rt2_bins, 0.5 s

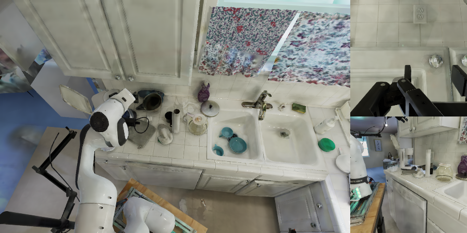R 397 368 759, 75 35 -57, -43 90 0, 56. Camera 5 -142 1517, 45 27 -85, 52 -85 0

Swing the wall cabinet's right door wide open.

0 129 129 128 128 127 128 94
